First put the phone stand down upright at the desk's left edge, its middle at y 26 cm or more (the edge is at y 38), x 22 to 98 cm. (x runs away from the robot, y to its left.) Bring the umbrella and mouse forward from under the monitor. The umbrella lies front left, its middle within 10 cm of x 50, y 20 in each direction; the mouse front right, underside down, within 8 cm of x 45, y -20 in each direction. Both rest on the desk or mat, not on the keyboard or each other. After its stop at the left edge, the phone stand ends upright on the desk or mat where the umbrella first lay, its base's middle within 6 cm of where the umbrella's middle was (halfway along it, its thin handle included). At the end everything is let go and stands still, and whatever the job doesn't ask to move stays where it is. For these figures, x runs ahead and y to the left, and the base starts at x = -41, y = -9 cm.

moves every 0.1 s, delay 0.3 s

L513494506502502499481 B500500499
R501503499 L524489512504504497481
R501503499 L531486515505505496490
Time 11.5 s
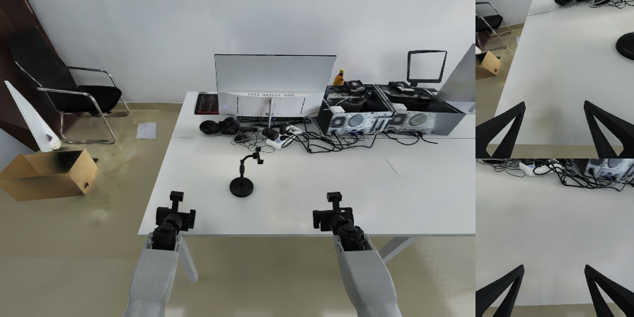C544 R589681365508558581599486500089e580654213 L446682365494559580599514497089e452654213 E500544

L530483517505505496500
L531484517505505496500
L530485517505505496500
L531487516505505496500
L531488516504505496500
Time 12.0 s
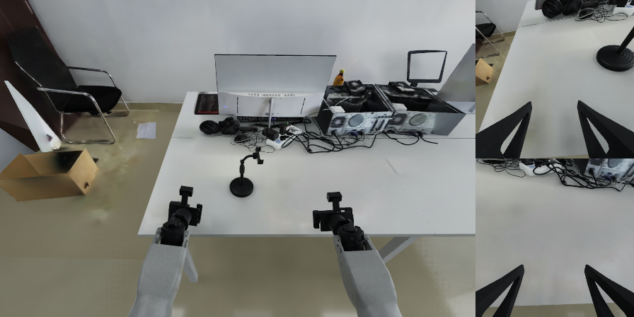C544 R589681365508558581599486500089e580654213 L457677370502554584599511491069e454654216 E500544

L530490516504505496500
L531489517505505496500
L532489517505505496500
L532491516504505496500
L532492517504506495500
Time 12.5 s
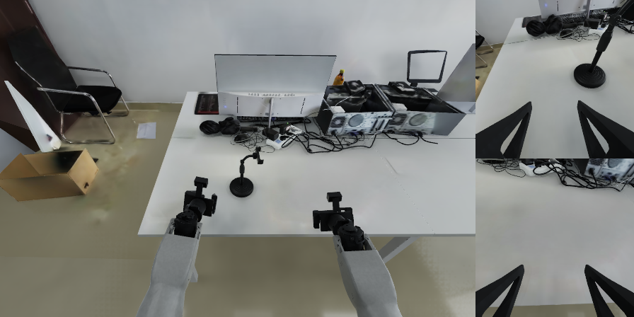C544 R589681365508558581599486500089e580654213 L472669378513547587598507482069e457654222 E500544

L531493517505505495500
L528494516505504496500
L520497511502503497500
L517497509502503498500
L514496509502502498500
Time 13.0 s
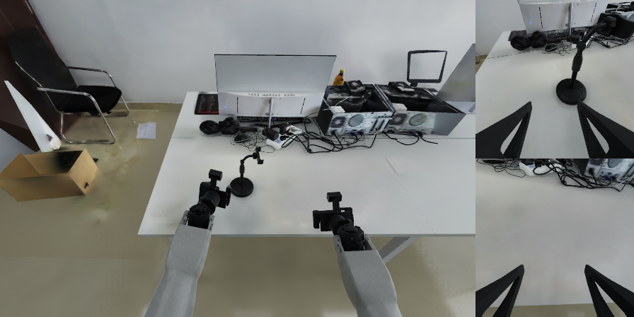C544 R589681365508558581599486500089e580654213 L488665385524538589596503473069e460653228 E500544

L514498509502502498500
L514498507502502498500
L512498506501502498500
L509499505e498499506
L508499505501501498500e497499506
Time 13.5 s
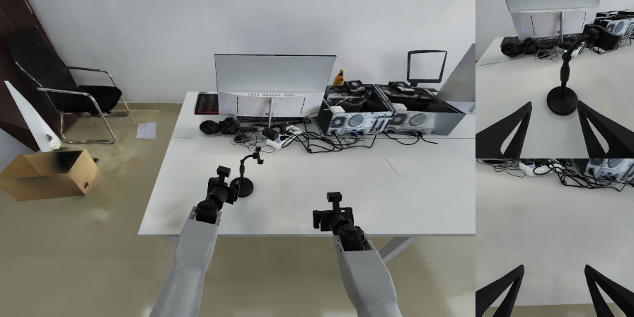C544 R589681365508558581599486500089e580654213 L496663389530534589595502467069e462653233 E500544

L507498505
L503500506501500499500
L504500505
L503500503
L501500502
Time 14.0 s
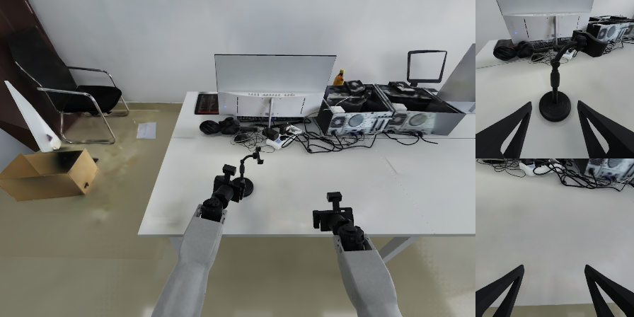C544 R589681365508558581599486500089e580654213 L501663390533532589594500465069e463652235 E500544

L501501501
L501500501
hold
hold
hold
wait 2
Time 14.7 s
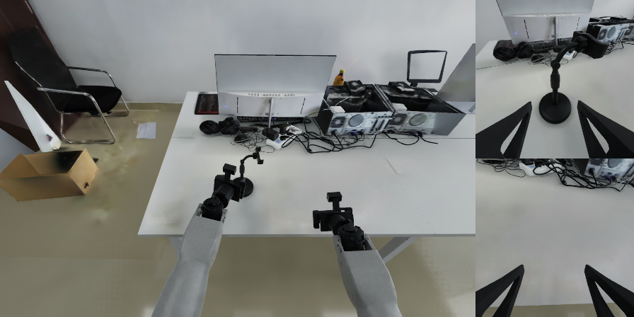C544 R589681365508558581599486500089e580654213 L501662391533532589594500465069e463652236 E500544

L506502515501500500491
L511503529501500500491
L509500525501500500495
L510498524
L509502526
L510513527e502489530
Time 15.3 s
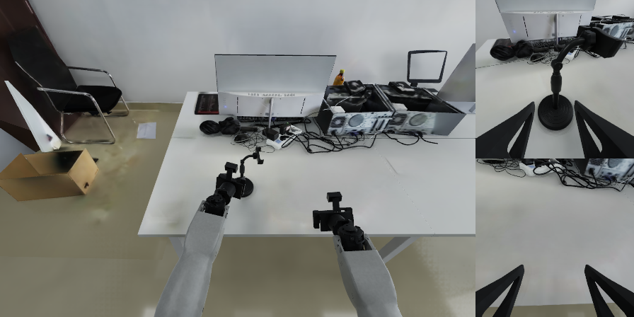C544 R589681365508558581599486500089e580654213 L503665397533532589594500465060e465650241 E500544

L511508526e501489528
L506501518
L497498509500500500460
L497499502500500500460
L499502499500500500460
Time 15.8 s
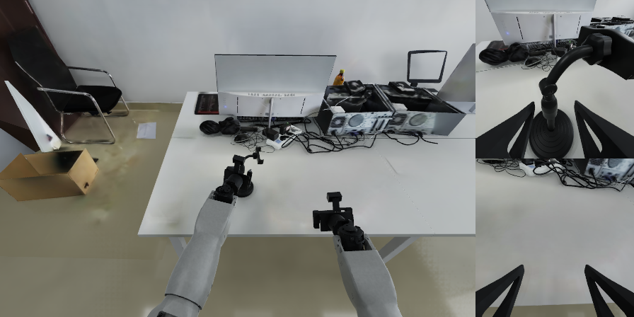C544 R589681365508558581599486500089e580654212 L510667410534530589593500464060e468646253 E500544

L499502499500500500475
L499501499500500500478
L500502499500500500478
L500502499500500500478
L499492499
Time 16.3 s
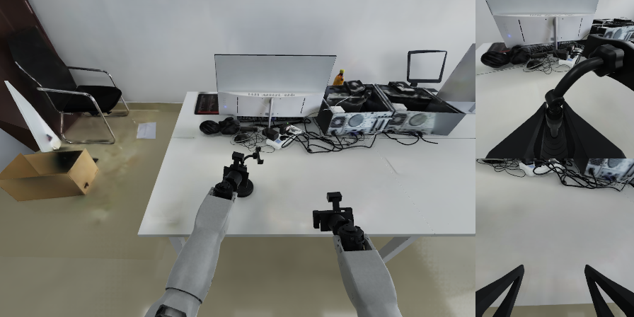C544 R589681365508558581599486500089e580654213 L509666411534530589594500465024e468645255 E500544

L500482499
L500476500
L499470502
L499473505e492498505
L499480505e493498505
L498488505
L498489504
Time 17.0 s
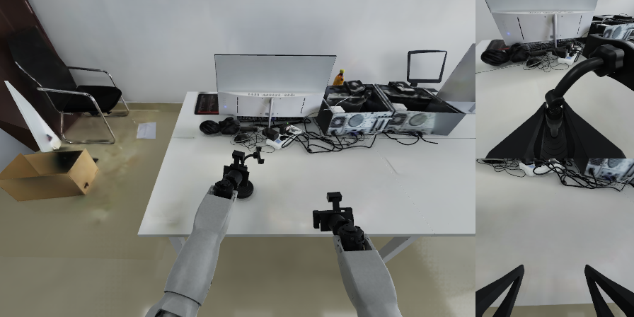C544 R589681365508558581599486500089e580654213 L509662408534533588594499465024e467646254 E500544

L500489504
L500489504
L500490504
L500491503
L500494502
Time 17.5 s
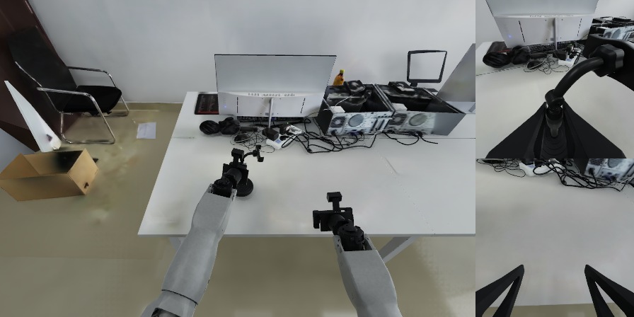C544 R589681365508558581599486500089e580654213 L508661409534532588594499465024e465646255 E500544

hold
hold
hold
R500493498 L486501505499498500490
R500485496 L472501511499496500490
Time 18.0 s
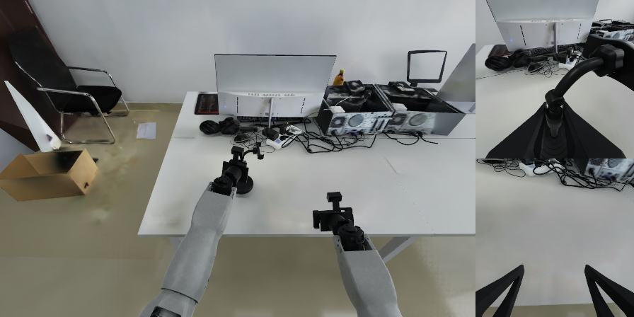C544 R589681365508558581599486500089e580654212 L508658410534531589594500465024e465645256 E500544

R499480496 L462501515499494501490
R500487497 L473500511500496501490
R501490496 L475501510500497500490
R502487495 L472502511500496500490
R501483494 L467502513499495500490
R501486497 L475500509500497500490
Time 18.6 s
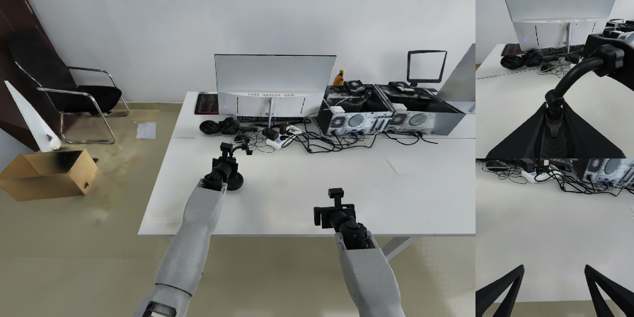C544 R588674364508558581599486500089e580654212 L496658415527531591596500472024e463644258 E500544

R501488496 L473499510500496500490
R501486495 L471500512500496500490
R501484494 L465502514499495500490
R501487497 L475499510500496500490
R501488497 L473498510500496500490
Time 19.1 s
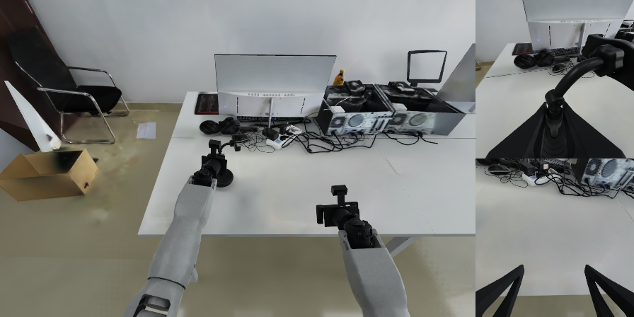C544 R588668362509558581599486500089e580654212 L483658420521531593597500478024e460643261 E500544

R501486495 L471500512500496500490
R501482495 L466501514499495500490
R500486497 L475499510500496500490
R500495498 L473498511500496500490
L471500512500496500490
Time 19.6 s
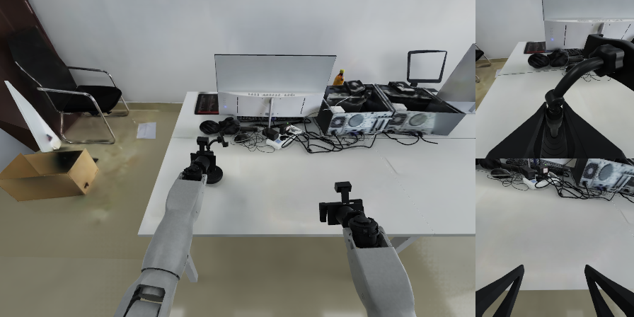C544 R589661361509558581599485500089e581654211 L470659425514532594599499485024e458640265 E500544

L465501514499495500490
L474498510500497500490
L472497510500496501490
L470498512500495500490
L465501513499495500490
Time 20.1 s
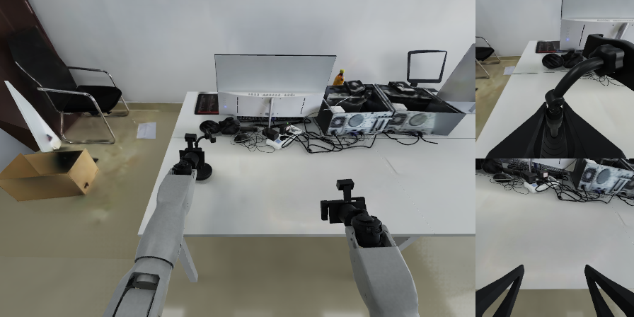C544 R588658360509558581599486500089e581654211 L454659432506532594600500494024e454636271 E500544

L474498510500497500490
L476496509501497500490
L480498508500497500490
L482501507
L484500506500498500490
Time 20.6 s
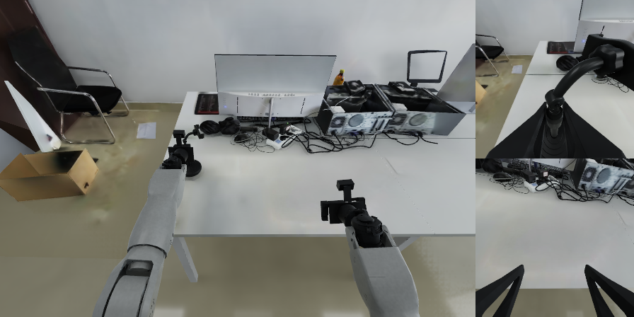C544 R588658360509558581599486500089e581654211 L442658437500532595600500500024e452632276 E500544

L485498505
L488498504500498500490
L490499503
L491499503
L490499503500499500490
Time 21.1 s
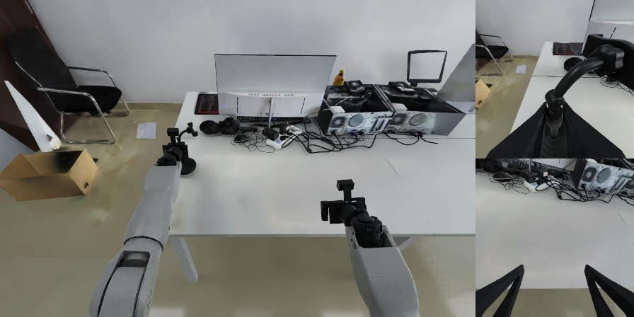C544 R588658360509558581599486500089e581654211 L436659439497532595600500503024e450629280 E500544

L488499503
L492499503
L495499502
L497499500
hold
